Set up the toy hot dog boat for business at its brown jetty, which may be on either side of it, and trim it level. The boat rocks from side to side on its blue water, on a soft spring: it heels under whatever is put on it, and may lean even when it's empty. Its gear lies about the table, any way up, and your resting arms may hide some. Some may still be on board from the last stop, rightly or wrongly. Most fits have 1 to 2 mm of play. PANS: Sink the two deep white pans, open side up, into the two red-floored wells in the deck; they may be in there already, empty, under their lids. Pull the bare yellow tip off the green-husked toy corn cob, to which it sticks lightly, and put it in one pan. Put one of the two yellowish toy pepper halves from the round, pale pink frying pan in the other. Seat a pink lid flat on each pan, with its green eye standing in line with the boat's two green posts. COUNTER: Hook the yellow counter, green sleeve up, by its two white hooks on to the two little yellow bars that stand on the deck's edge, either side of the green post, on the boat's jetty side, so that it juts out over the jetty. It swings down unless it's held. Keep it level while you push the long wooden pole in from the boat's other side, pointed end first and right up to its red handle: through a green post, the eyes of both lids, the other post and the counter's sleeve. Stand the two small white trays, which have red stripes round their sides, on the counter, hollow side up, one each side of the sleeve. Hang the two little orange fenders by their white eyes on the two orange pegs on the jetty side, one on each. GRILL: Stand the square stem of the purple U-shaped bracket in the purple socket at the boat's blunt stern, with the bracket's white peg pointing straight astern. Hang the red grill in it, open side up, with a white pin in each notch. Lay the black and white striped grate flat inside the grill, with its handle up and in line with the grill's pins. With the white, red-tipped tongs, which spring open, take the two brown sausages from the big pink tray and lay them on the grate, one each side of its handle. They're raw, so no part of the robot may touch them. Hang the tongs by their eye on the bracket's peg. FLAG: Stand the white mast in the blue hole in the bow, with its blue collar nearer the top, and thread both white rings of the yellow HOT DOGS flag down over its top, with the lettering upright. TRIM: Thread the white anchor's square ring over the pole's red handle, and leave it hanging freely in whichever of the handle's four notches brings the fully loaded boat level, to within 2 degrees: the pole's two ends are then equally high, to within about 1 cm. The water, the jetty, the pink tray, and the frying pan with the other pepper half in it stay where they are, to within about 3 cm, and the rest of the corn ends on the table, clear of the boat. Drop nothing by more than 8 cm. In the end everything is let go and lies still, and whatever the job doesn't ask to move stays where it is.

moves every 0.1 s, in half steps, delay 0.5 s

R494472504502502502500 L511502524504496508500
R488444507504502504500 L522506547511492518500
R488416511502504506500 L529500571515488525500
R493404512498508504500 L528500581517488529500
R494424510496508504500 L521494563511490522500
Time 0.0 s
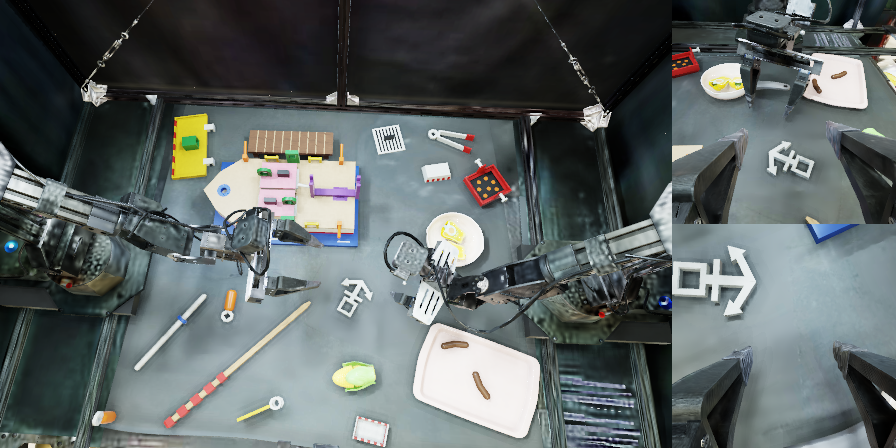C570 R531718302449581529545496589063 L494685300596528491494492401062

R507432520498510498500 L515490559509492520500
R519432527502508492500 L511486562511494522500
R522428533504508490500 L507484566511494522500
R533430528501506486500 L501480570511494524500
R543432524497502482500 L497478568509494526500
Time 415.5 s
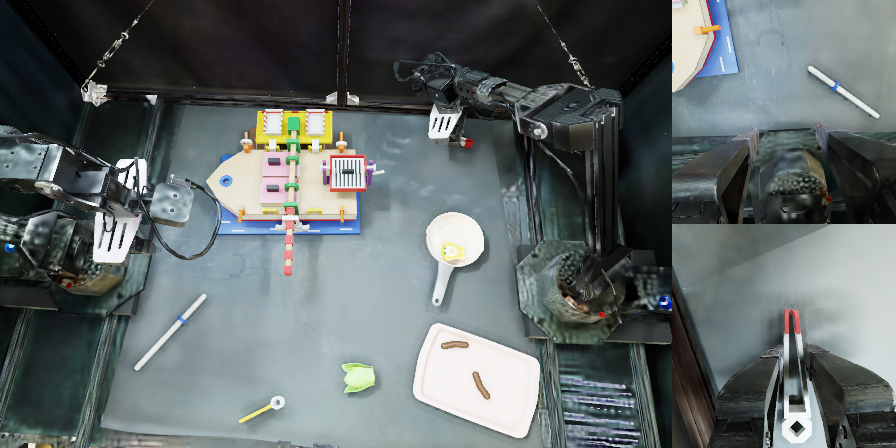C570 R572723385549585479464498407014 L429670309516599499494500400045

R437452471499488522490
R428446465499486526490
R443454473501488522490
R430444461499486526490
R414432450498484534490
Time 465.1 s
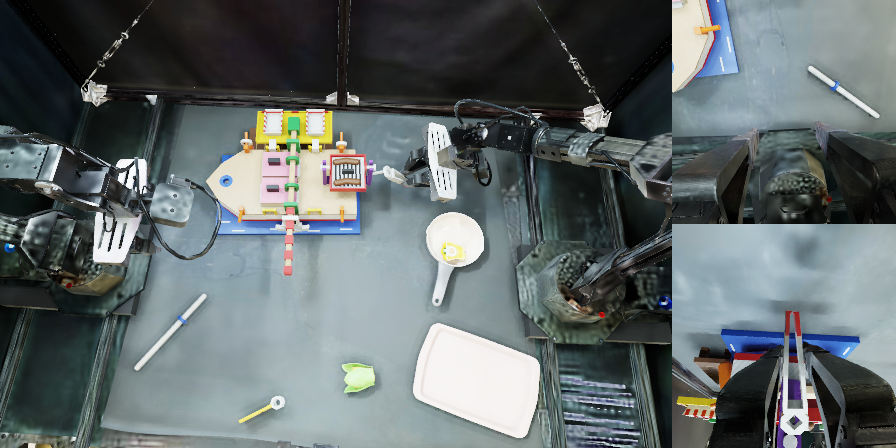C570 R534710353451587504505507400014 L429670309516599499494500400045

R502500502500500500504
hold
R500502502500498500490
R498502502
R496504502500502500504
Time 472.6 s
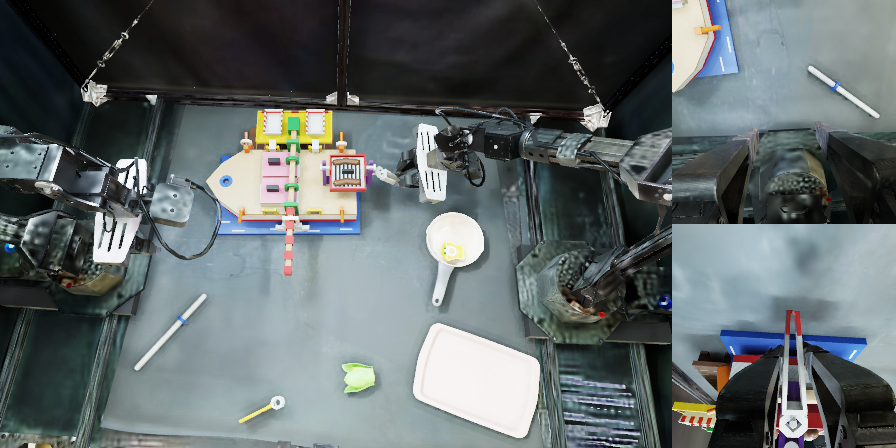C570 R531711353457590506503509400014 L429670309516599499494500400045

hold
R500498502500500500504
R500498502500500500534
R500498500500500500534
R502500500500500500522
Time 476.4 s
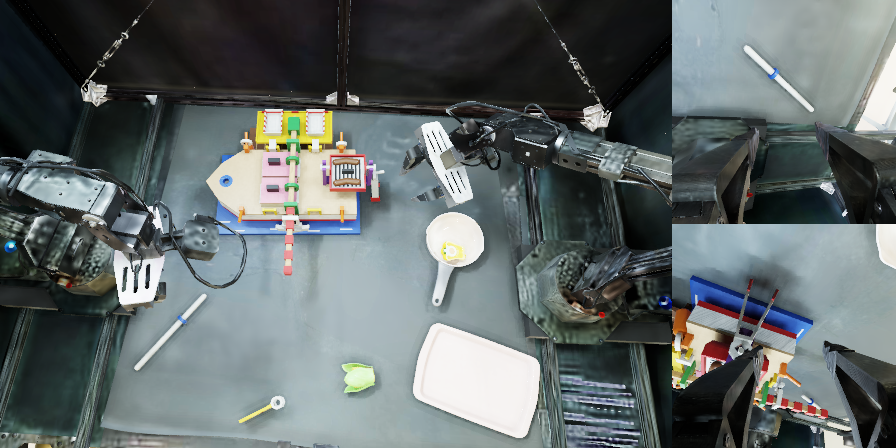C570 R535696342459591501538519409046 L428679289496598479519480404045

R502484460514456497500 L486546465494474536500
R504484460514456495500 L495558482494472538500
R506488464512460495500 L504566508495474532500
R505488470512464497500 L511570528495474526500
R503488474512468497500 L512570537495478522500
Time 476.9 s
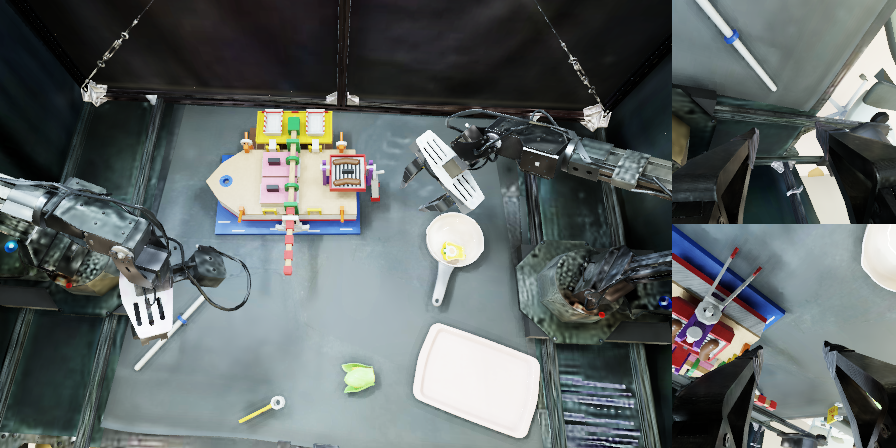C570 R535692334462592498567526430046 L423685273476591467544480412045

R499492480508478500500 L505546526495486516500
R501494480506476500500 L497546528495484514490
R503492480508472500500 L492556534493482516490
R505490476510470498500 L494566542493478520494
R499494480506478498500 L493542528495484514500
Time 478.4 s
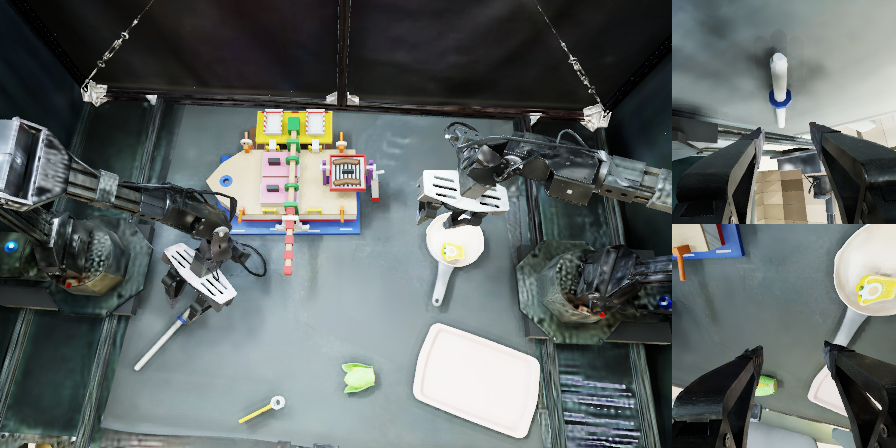C570 R542684319469595495595530496046 L425716284459574447576497435036

R517488473514454497500 L488494497
R517488473514454497500 L494494496
R519488475514456495500 L496496498
R519488475514454495500
R521488477512454495500
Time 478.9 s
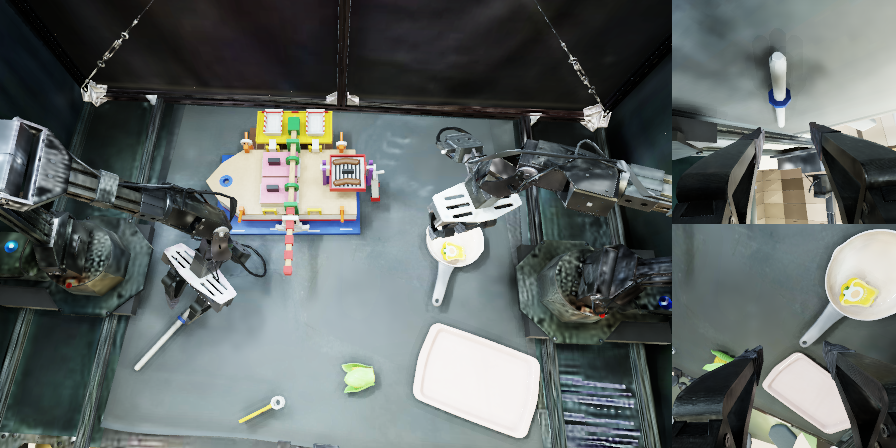C570 R546681313473596495591528531046 L425716284458574447576496435036

R521488479512454497500
R521488481512456497500
R519488479512454497500
R521488481514454495500
R521490481514454495500
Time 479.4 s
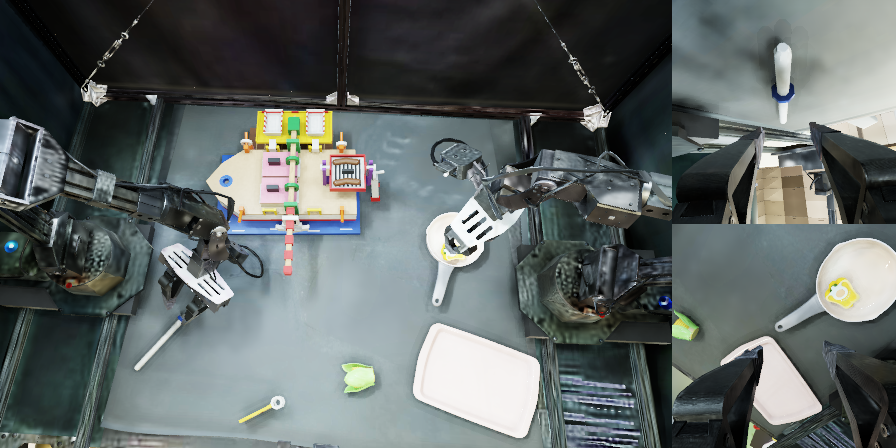C570 R552678308476597496576521562046 L423715283458573447576496435036

R523488483512454495500
R521488483512454495500
R514494489508470496500
R510496492506474498500
R512494493506476498500
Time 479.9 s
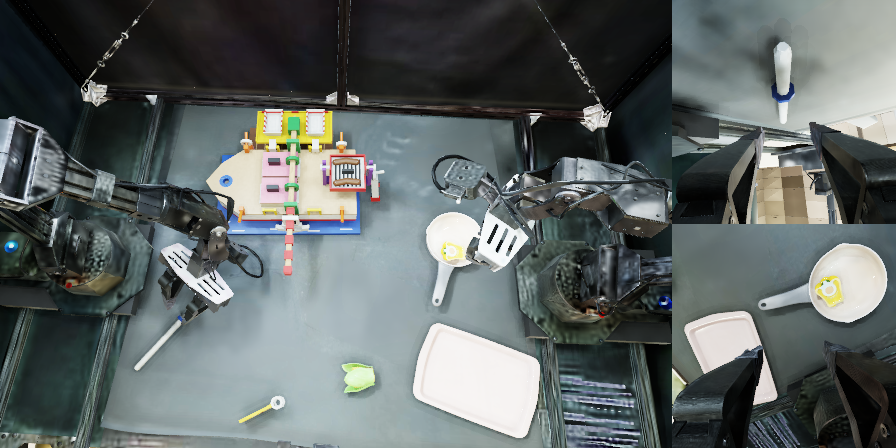C570 R557675305479598498551512585046 L423715283458573447576496435036

R512494493506476498500
R506498494504482496500
R504500496504484496500
R504500494504480496500
R504498492506478496500
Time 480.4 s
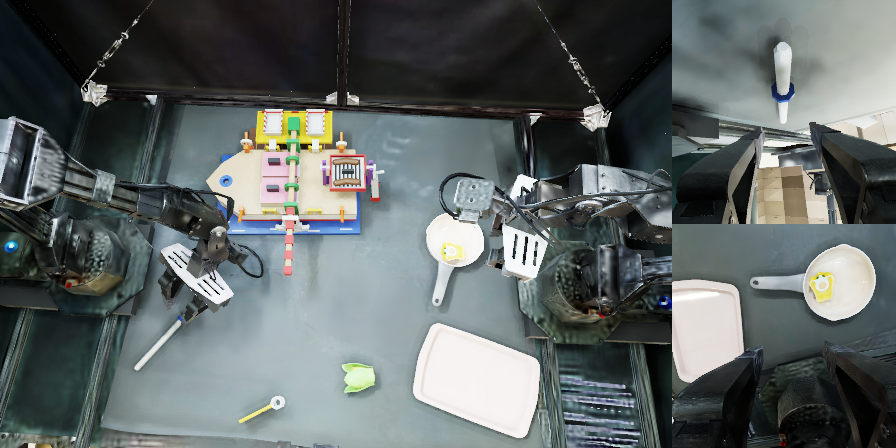C570 R562672303481598501529505596046 L423715283458573447576496435036

R506496492506478496500
R506496492504480498500
R502498494502486498500
R496502496500492498500
R494504494
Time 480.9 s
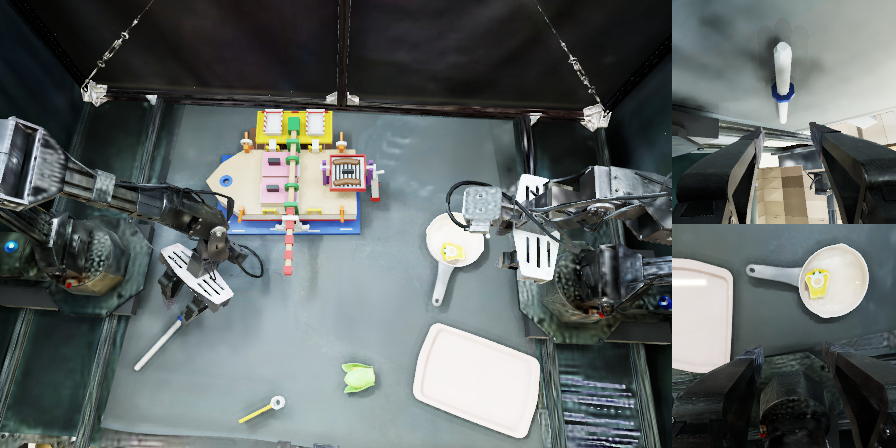C570 R565671303482598502516501599046 L423715283458573447576496435036

R494502496
R494502496
R494504496
R494502496
R496500498
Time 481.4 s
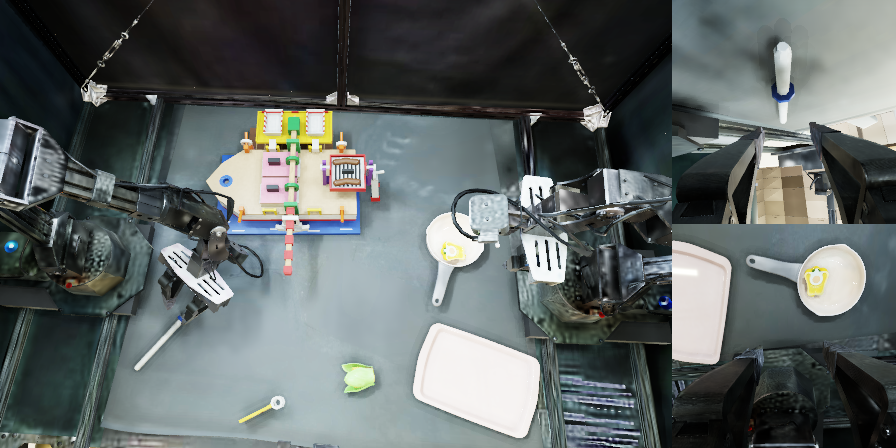C570 R567670302483598503508498600046 L423715283458573447576496435036

hold
hold
hold
hold
hold
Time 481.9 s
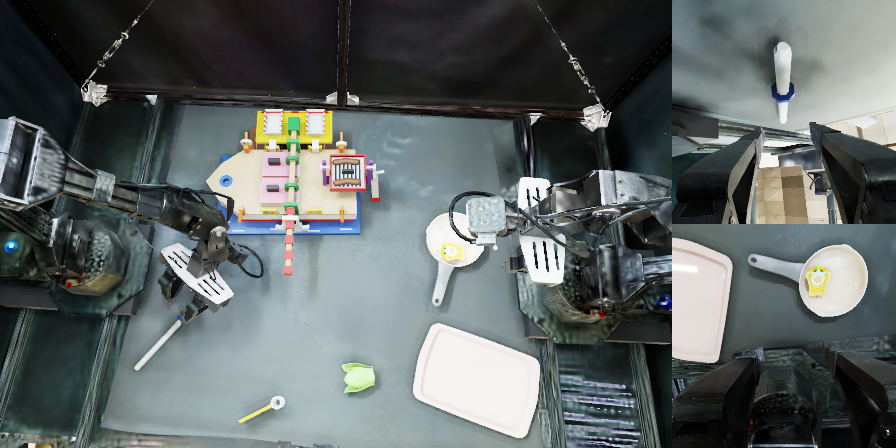C570 R566671302484599503506498600046 L423715283458573447576496435036

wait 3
L494510490500502498494
L487520483500504498494
L483526477
L483528479
L485524485
L487520487
L489518488
L490518490
L490516490
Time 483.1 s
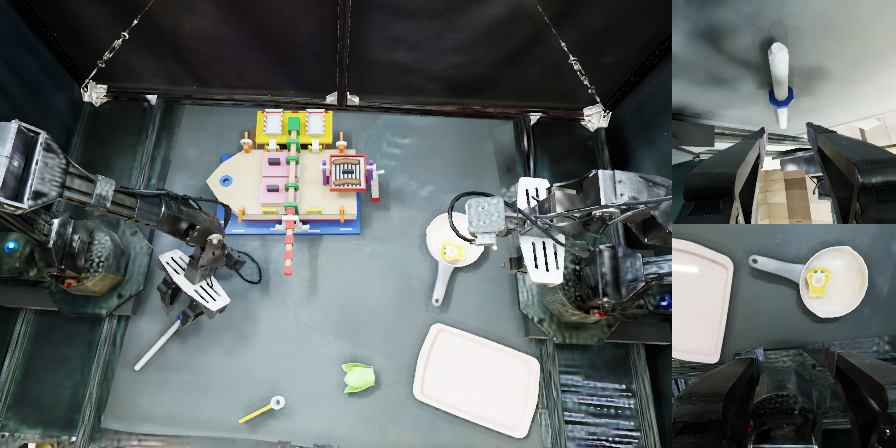C570 R566670302483599502506499600046 L422718281459574447575495434030

L490514492
L492514492500498502500
L494516494
L494512496
L494508498
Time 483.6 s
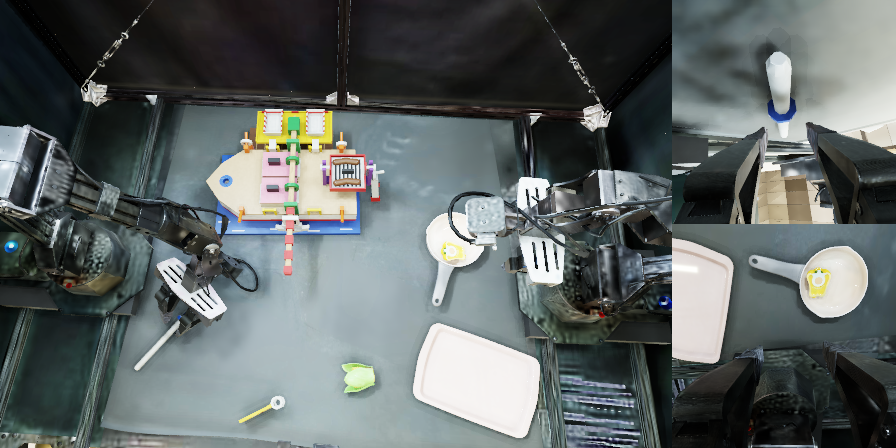C570 R566671302483599502506499600046 L420722278459574447575495434030

L494504500
L496504500
L496504500
L496502500
hold
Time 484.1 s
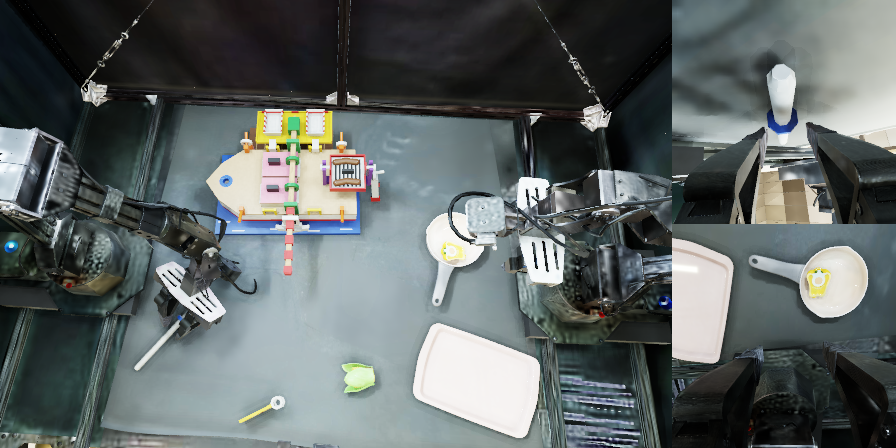C570 R566671302483599502506499600046 L419724277460574446576495435030

hold
L498500500500500502470
L498500500500500502470
L500500500500500500484
L500500500500498500491
L500500500500500500492
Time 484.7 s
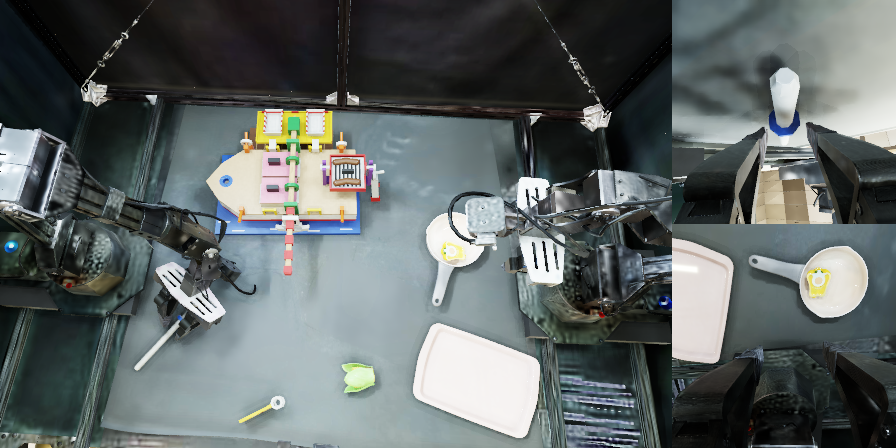C570 R566671302483599502506499600046 L419724277459574446576495435030

L500500500500500500491
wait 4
L506466504502500498491
L510434508504502496491
L518434535518504493491
L523452561532506491491
L520472551526504491491
L525478557528502489491
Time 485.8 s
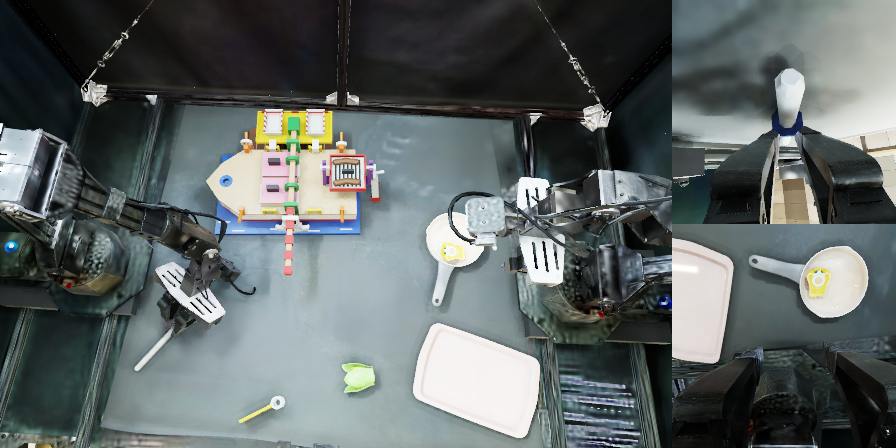C570 R566671302483599502506499600046 L418724277458574447576496435009

L531476569534500488491
L529480557528500489491
L529478559529498487491
L533474569533496486492
L531476555526496489491
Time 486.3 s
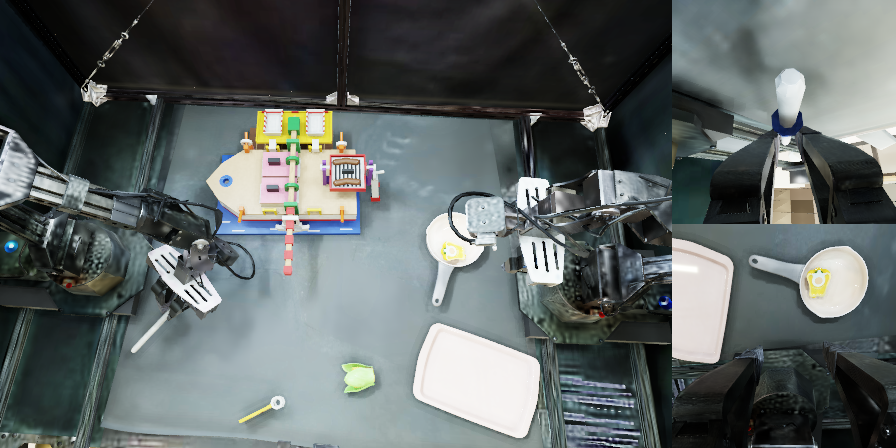C570 R566671302483599502506499600046 L419714285458582460573504432009

L531472559527496487491
L533466569533494484491
L531470557527494485491
L531466559527492483491
L535458566533490480491
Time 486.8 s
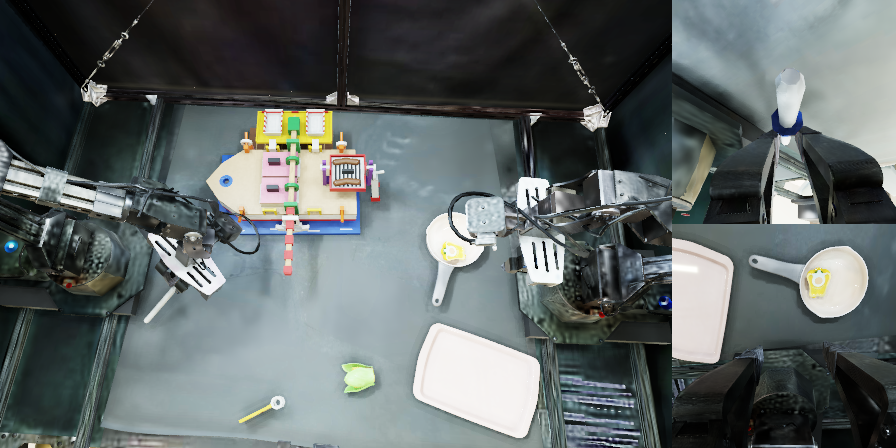C570 R566671302483599502506499600046 L423711297463591480574515434009

L533464555527492483491
L531458559529490483491
L533448571533488480491
L536436578539486476491
L536432580539484474492
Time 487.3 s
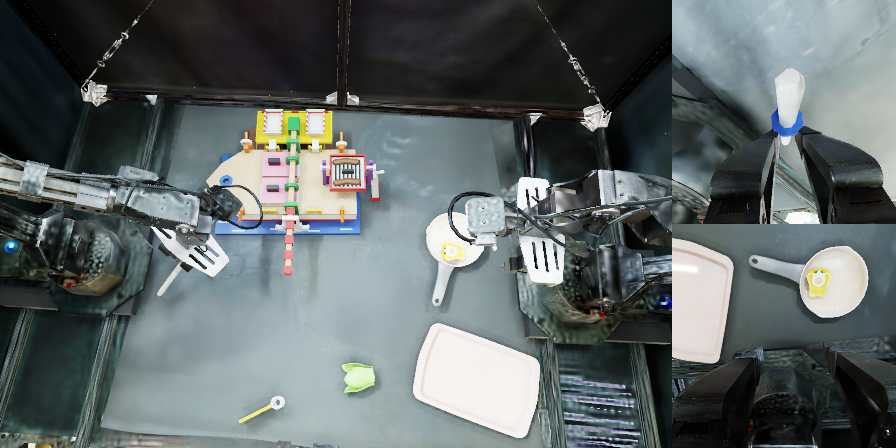C570 R566671302483599502506499600046 L427705309471596499577522440009

L532426581539484472491
L530422581539482470492
L526424577539480470491
L525428575537480470491
L523444573537482470491
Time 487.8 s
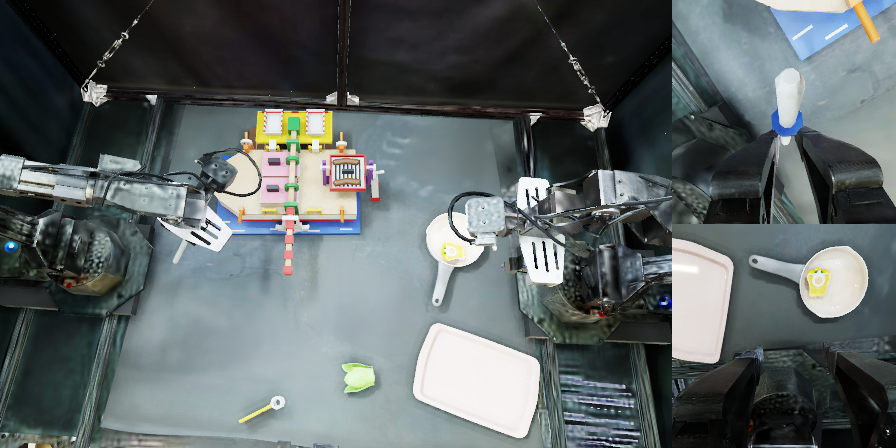C570 R566671302483599502506499600046 L432697322482596520584526452009

L521460571535484472491
L516474549525490479491
L516484541521494481491
L518486539523494481492
L520488539521496483491
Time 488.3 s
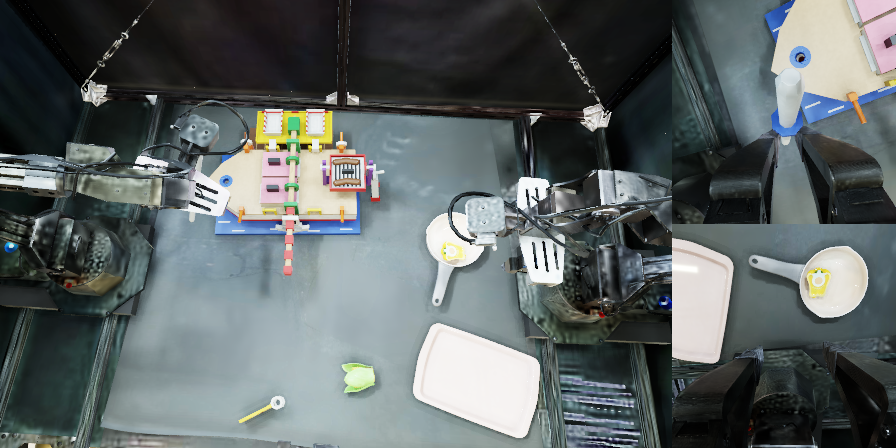C570 R566671302483599502506499600046 L436684337495590544593520470009

L515488527515498487491
L513494521514498489491
L513498521512498489491
L513500521512500489491
L513500521512500489491
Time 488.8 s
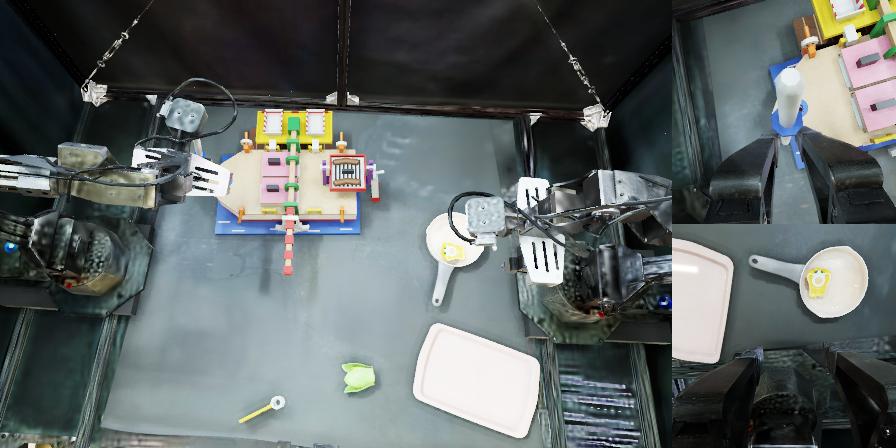C570 R566671302483599502506499600046 L439681346504581559597510480009

L513500521512498489491
L513500519510498490491
L511496516508500494492
L507496512
L504494510
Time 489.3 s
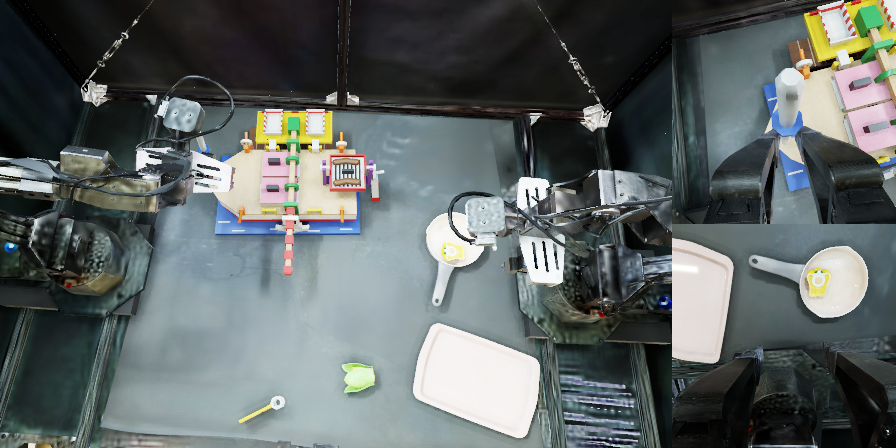C570 R566671302483599502506499600046 L441681350509575565598504482009

L504494508
L504494508
L504494510
L504496508
L504496506
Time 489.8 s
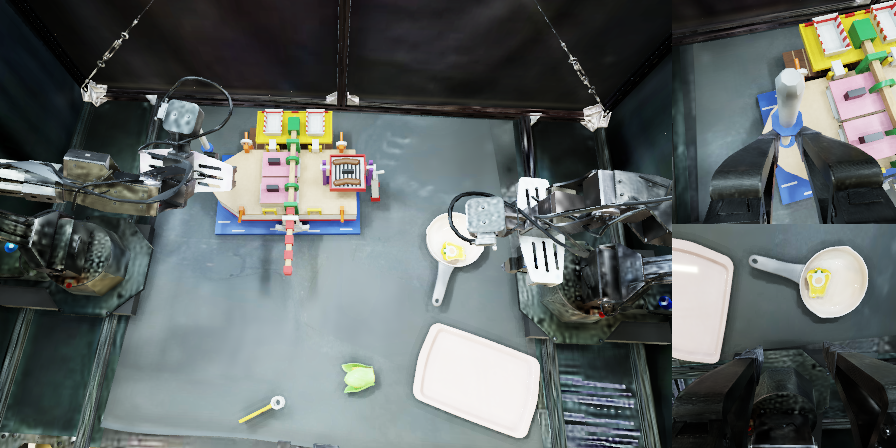C570 R566671302483599502506499600046 L442682351512572568598501482009

L502494502
L502496500
L504496500
L502496500
L504496500
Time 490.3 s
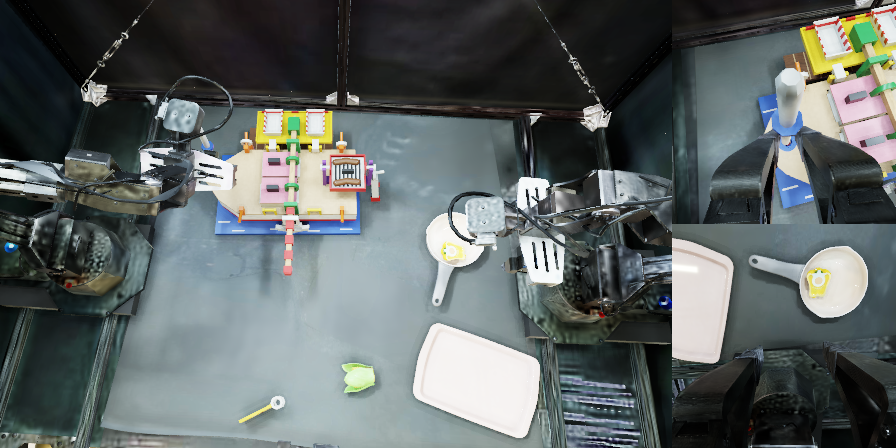C570 R566671302483599502506499600046 L443682352512572569598501482009

hold
hold
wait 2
L500506500
L500512500
L498514500
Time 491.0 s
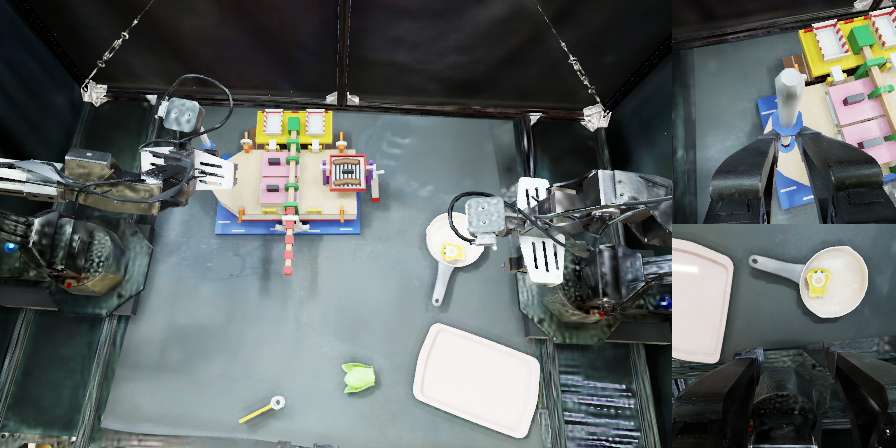C570 R566671302483599502506499600046 L443681352512571569598500482009

L496518500
L494522500
L492524500
L492522500
L492518500
L492512500
L492510500
L492510500
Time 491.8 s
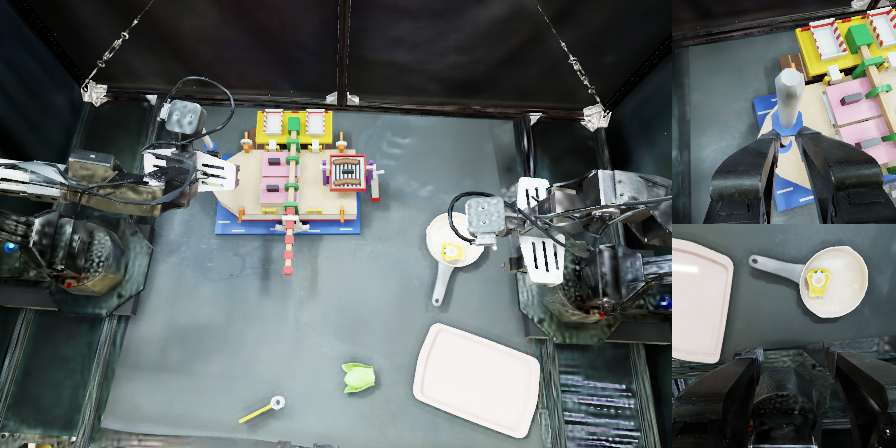C570 R566671302483599502506499600046 L444683352513571569598499482009

L494508500
L496504500
hold
hold
hold
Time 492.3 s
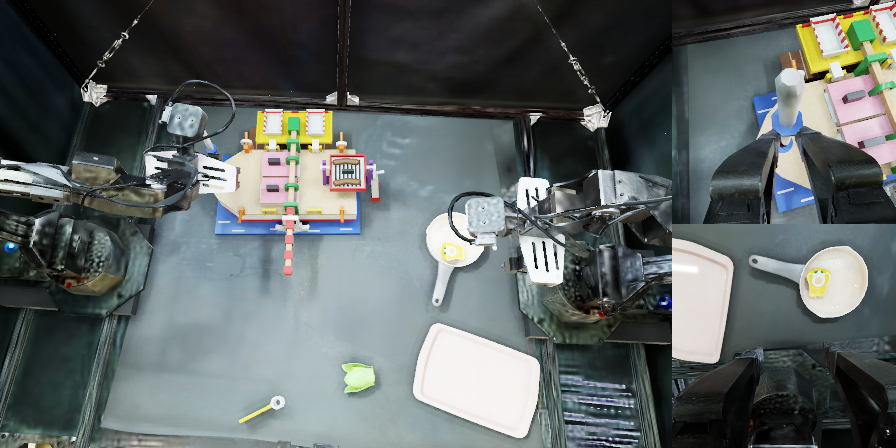C570 R566671302483599502506499600046 L444685352513571569598499482009

L500504502
L498506502
L498508500
L500508500
L500508500
L502510500
L500512500
L500514500
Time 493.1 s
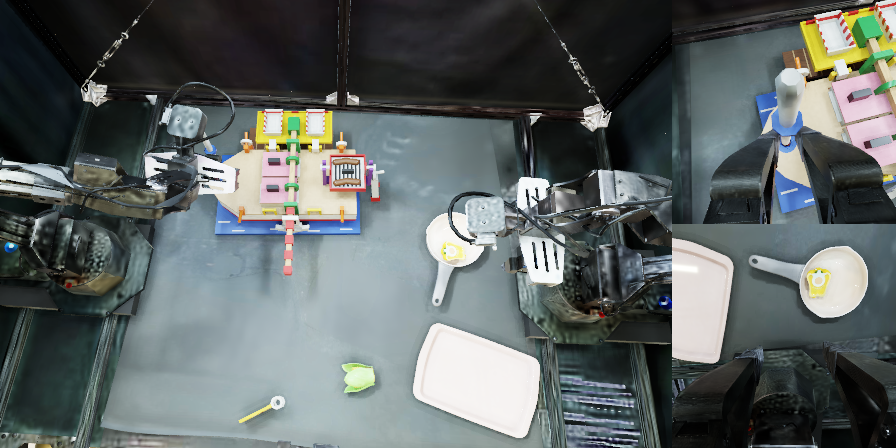C570 R566671302483599502506499600046 L443686353513571569598500482009

L500516500
L500518500
L500516500
L500516500
L500516500
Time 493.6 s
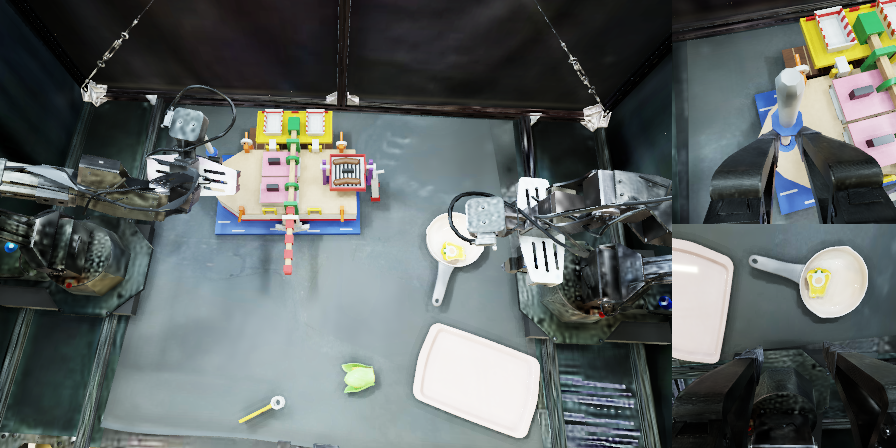C570 R566671302483599502506499600046 L443688353513571569598500482009

L500514500
L500516500
L500516500
L500516500
L500508500
